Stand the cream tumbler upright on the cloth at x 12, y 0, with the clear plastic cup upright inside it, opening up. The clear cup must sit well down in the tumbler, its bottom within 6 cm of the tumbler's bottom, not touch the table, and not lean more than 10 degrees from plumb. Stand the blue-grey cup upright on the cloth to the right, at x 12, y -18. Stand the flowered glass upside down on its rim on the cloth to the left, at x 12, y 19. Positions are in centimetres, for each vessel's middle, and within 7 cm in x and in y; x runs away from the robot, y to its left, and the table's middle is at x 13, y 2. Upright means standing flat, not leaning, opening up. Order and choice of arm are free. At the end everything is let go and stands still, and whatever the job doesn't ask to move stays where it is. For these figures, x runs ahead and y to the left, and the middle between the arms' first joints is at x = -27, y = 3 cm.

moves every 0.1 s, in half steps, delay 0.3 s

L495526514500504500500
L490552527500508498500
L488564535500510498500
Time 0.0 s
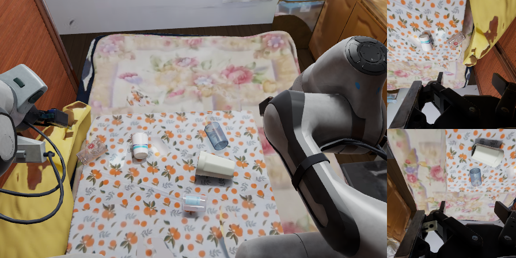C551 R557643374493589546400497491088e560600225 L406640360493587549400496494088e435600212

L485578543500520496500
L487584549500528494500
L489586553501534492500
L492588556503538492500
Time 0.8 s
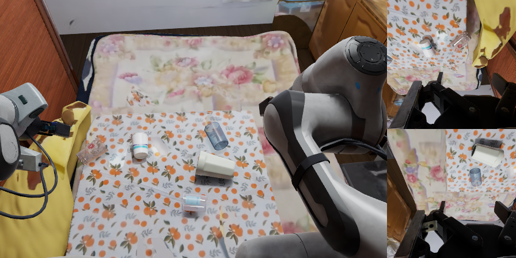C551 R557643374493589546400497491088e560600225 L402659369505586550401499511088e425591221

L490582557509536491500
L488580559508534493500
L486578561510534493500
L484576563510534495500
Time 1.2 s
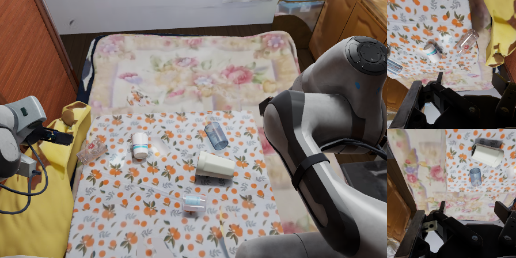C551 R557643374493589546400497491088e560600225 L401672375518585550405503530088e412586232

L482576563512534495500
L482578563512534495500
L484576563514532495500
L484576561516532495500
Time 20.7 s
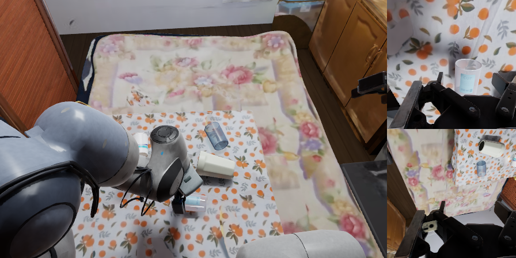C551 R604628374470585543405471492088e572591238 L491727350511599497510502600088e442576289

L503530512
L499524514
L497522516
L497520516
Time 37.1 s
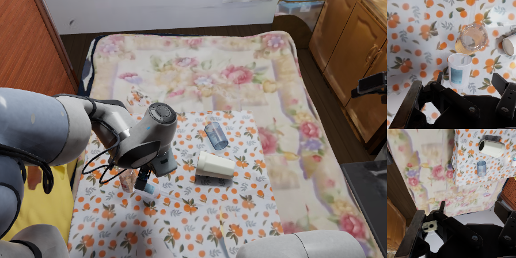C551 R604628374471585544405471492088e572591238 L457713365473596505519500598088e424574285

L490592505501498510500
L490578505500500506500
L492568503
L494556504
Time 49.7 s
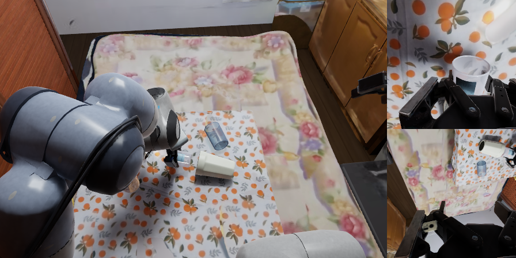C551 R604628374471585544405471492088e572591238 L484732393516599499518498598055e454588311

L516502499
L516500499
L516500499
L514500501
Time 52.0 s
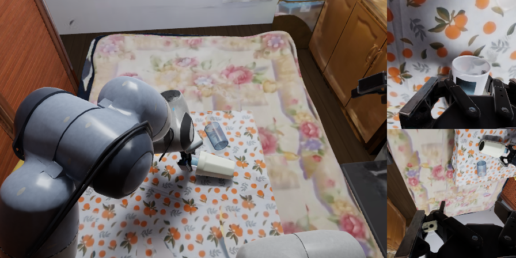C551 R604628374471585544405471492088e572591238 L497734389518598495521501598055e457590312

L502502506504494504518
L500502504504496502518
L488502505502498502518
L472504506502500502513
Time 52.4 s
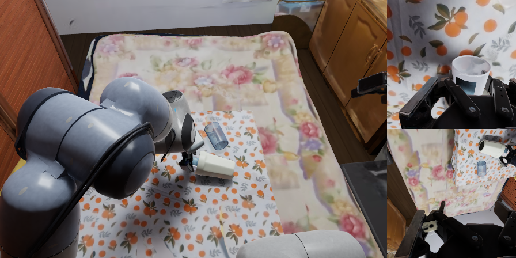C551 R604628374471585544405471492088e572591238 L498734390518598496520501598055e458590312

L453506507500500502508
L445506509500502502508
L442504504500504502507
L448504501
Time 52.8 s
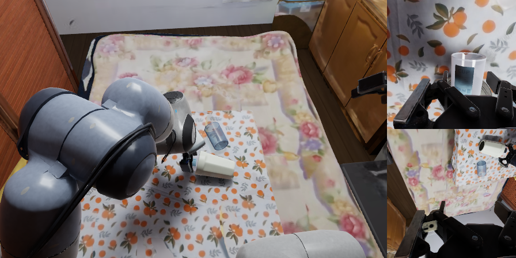C551 R604628374471585544405471492088e572591238 L497734391517599497518500598073e458590312

L454502497
L460502493500506500500
L462500494500506500500
L464500492500506500500
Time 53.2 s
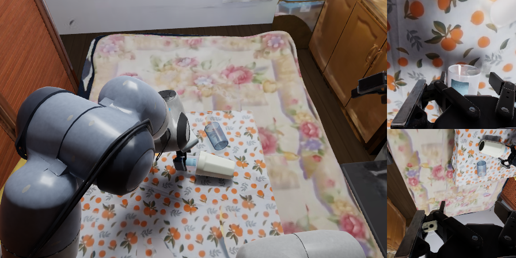C551 R604628374471585544405471492088e572591238 L492735393516599498516500599080e457590313

L464500492500506500500
L464498492500506498500
L468498492500506498500
L475498490500506498500
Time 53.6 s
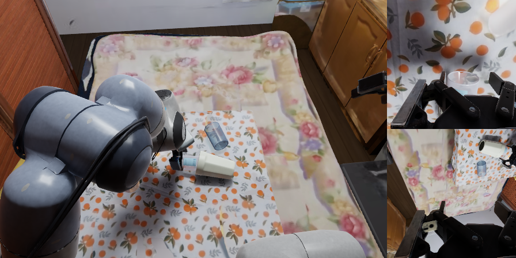C551 R604628374471585544405471492088e572591238 L488736394516599498516500599080e456590314

L483496489500506498500
L489496487500506498500
L489496485500506498500
L491494487
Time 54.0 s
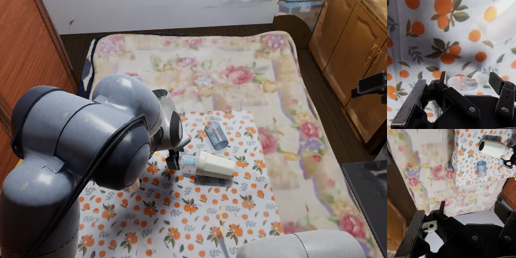C551 R604628374471585544405471492088e572591238 L485736394516599498516500599080e455590315

L495492490
L499490492
L502488494
L504490496
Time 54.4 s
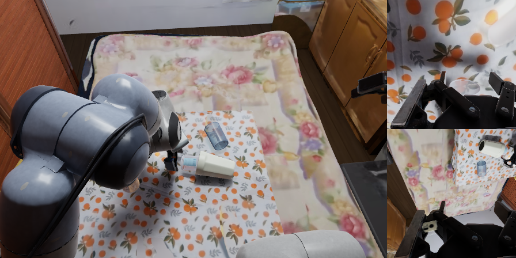C551 R604628374471585544405471492088e572591238 L484737394515599497518500598080e455590315

L502492498
L502498498
hold
hold
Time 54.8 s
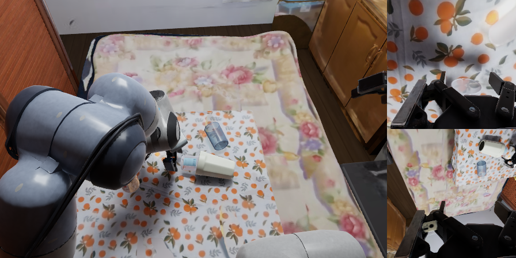C551 R604628374471585544405471492088e572591238 L484736393516599497519499598080e454589314

hold
hold
hold
hold
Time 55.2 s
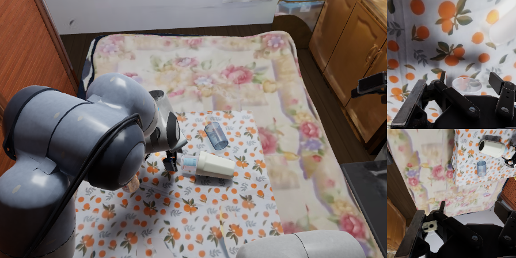C551 R604628374471585544405471492088e572591238 L484735392517599497519499598080e454589313

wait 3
L498504502500500500462
L496506504500500500462
L496506504500500500463
L496506504500500502479
L508506501500500502495
L518504497
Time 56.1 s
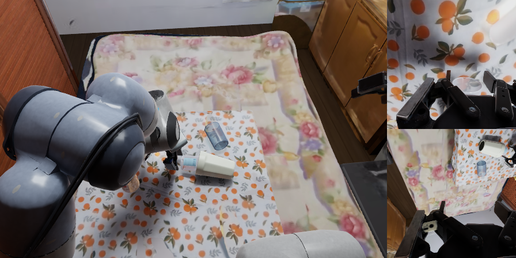C551 R604628374471585544405471492088e572591238 L484735393517599497518499598055e454589314

L530502496
L538500496
L544498497
L546496501
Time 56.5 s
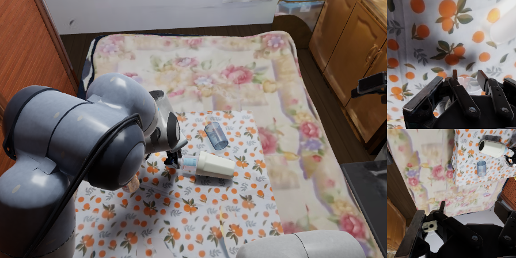C551 R604628374471585544405471492088e572591238 L485735392517598497519500598042e454589313

L548494503
L546494503
L540494505
L534496506
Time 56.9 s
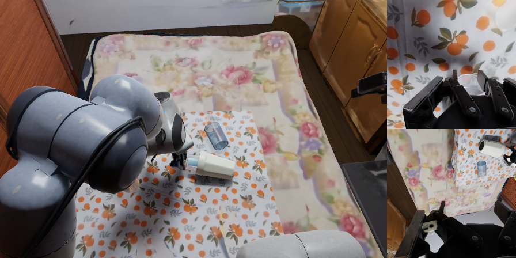C551 R604628374471585544405471492088e572591238 L490735390518598497520500598042e455589313

L522498507
L511500511
L501482512500498506530
L495462512500500506530
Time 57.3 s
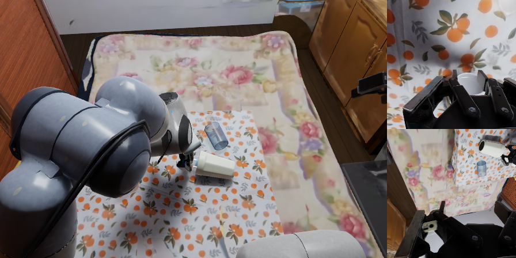C551 R604628374471585544405471492088e572591238 L496734389518598497519500598042e456589312

L503426510500500502529
L512392503498498498516
L537390492497498492520
L555404483495498490516
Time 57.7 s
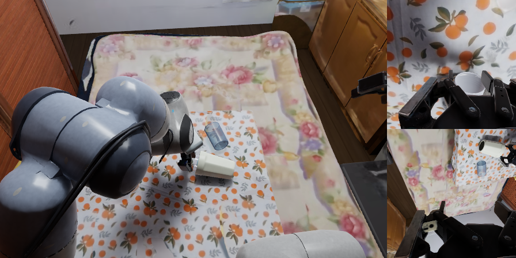C551 R604628374471585544405471492088e572591238 L497733390518598497519499598062e456588311

L565428480495500490515
L553458483496498494500
L553474487496498494500
L549480489494496496500
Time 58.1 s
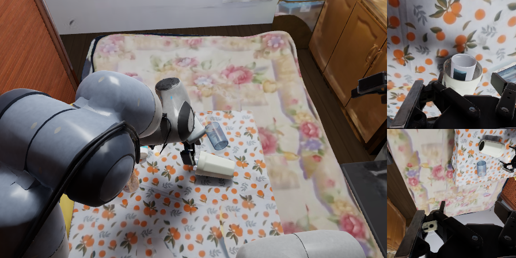C551 R604628374471585544405471492088e572591238 L502719390524597497520498598087e452584306

L549480491494496496500
L544480495496496496500
L540482497496496496500
L534486496496496496500
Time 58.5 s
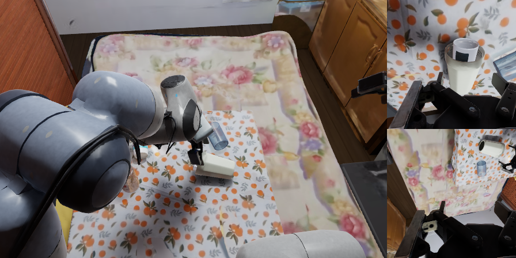C551 R604628374471585544405471492088e572591238 L509715387527596496520498598088e451583304

L530486498496496498500
L528488498496496498500
L528488498496496498500
L528488498496496498500
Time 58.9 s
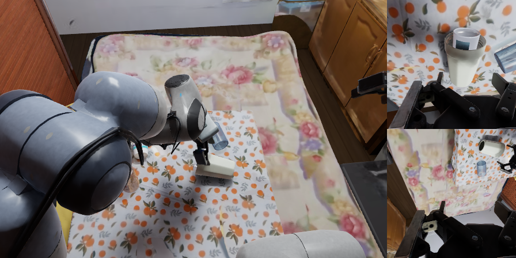C551 R604628374471585544405471492088e572591238 L514714387529595496520498598088e452583304

L524490500
L518492501
L514492501
L512494501496496502500
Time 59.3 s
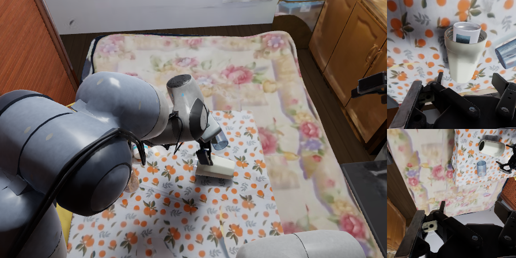C551 R604628374471585544405471492088e572591238 L516713386531595496520498598088e452583304

L512494501496496502500
L512494501496496502500
L508496503
L504500504
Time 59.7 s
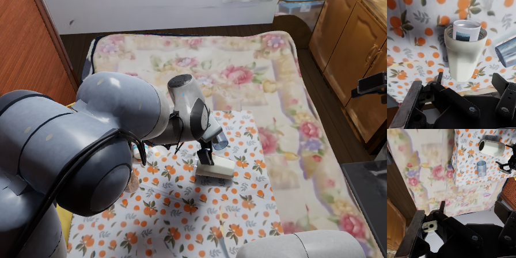C551 R604628374471585544405471492088e572591238 L517713386531595495520498598088e452583303

L498502504
L494506506
L494506504
L496506504
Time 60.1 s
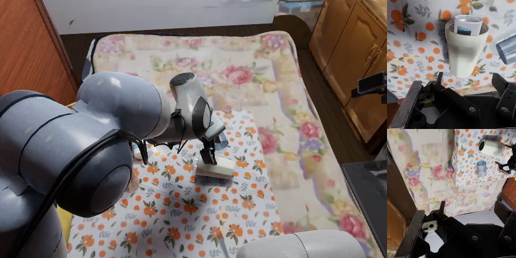C551 R604628374471585544405471492088e572591238 L519711386532595494518500598088e452583303

L498506502
hold
hold
hold
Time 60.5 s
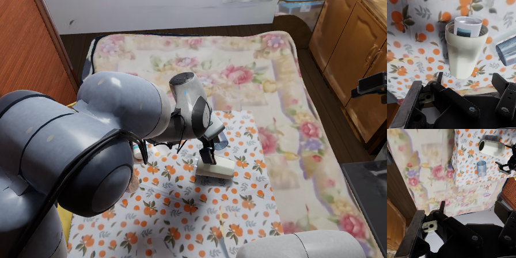C551 R604628374471585544405471492088e572591238 L519712386531595494518500598088e452583303

hold
hold
L504528500
L508558501
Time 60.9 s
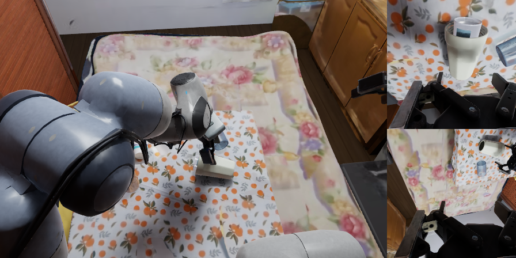C551 R604628374471585544405471492088e572591238 L519712386530595494519500598088e453584304

L512580501
L518598501
L522604503
L520578505503502492500
L515560509503502492500
L513544511503500492500
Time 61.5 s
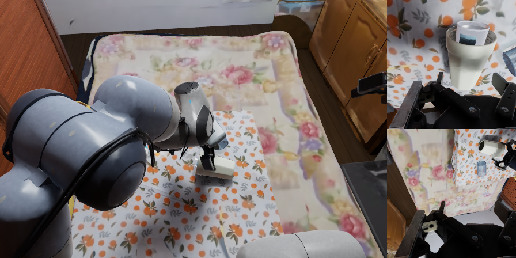C551 R604628374471585544405471492088e572591238 L519723385528596494518501598088e457587308

L511530511503500492500
L510524507503500492500
L508516506503500492500
L506508504503500492500
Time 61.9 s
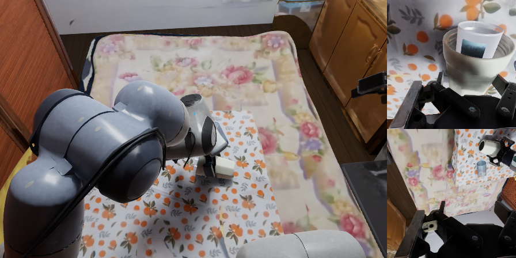C551 R604628374471585544405471492088e572591238 L520733385527596493519501598088e461592313

L506502504503500492500
L506500504503500492500
L504498504503500492460
L504498504503500492460
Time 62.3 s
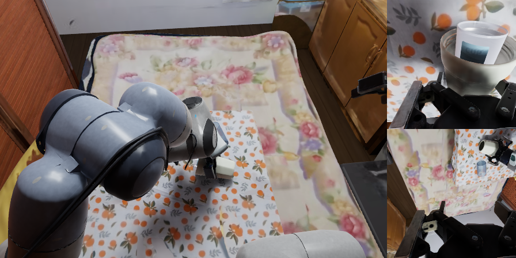C551 R604628374471585544405471492088e572591238 L521736385528596493519501598088e462594314

L502500502502500494460
L500500502500500496460
L498500500500500498460
L496500500500502500460
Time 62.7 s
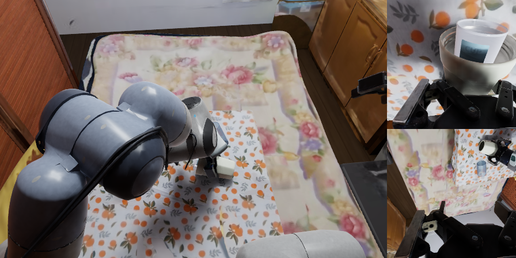C551 R604628374471585544405471492088e572591238 L522735386530595494518500598075e462594315

L496486500502502504490
L496470498503500510490
L496452498504500524490
L494434498508500537490
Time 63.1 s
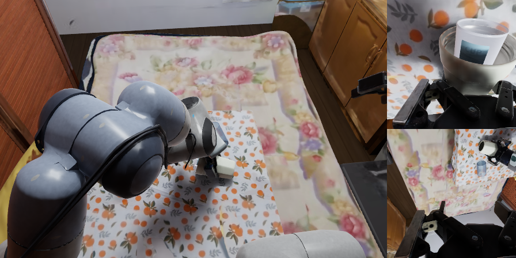C551 R604628374471585544405471492088e572591238 L522735386531595494519500598075e462594315

L498418496507498545490
L501408492507496547490
L497406492509496549490
L490408495509494551490
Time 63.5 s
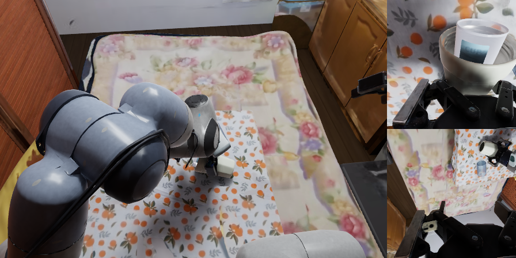C551 R604628374471585544405471492088e572591238 L521733387521598497520499598075e463593312

L486430497508494539490
L486450501506494524490
L482468505505494514490
L476476504503494510490
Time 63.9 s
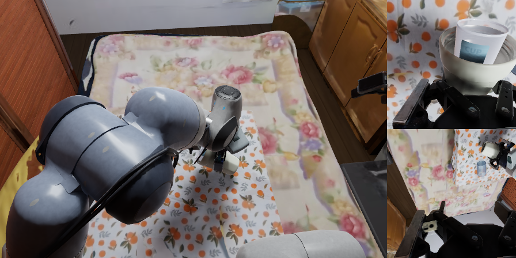C551 R604628374471585544405471492088e572591238 L523723385499600500521500598075e467591305

L476476504503494510490
L480478503503496510490
L488478499501496508490
L496478498
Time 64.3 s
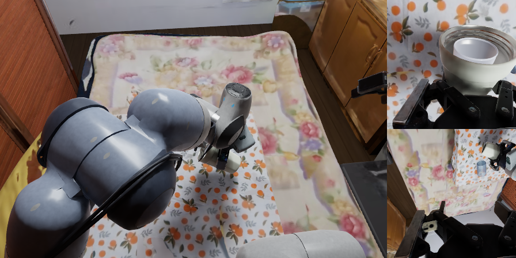C551 R604628374471585544405471492088e572591238 L523720386494600501520500598075e467591304

L500484496
L500492498
hold
L498504500
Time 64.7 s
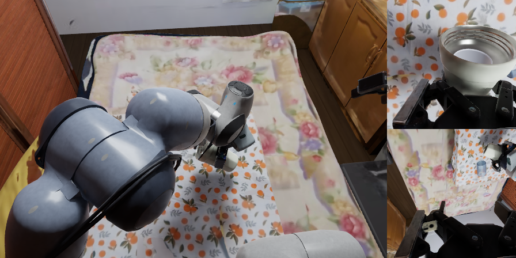C551 R604628374471585544405471492088e572591238 L521718386490600502519500598075e467590303

L498506500
L498506500
L498506500
L498506500
L498504500
L498504500
L498504500
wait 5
